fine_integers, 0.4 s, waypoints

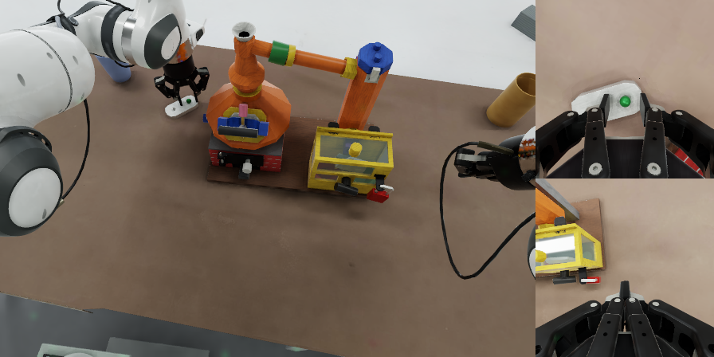R 482 -284 245, 38 11 -92, -3 -99 -13, 0. L 714 329 24, 0 1 -100, 46 -89 -1, 40. Camera 140 4 763, 45 8 -89, 19 -98 1
48213,-28352,24451,-29591,822,-5857,0,71441,32884,2380,-30394,-7477,-79,3966

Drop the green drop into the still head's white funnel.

46611,-29046,25139,-29080,370,-5124,0,71402,32872,2386,-30389,-7472,-54,3977
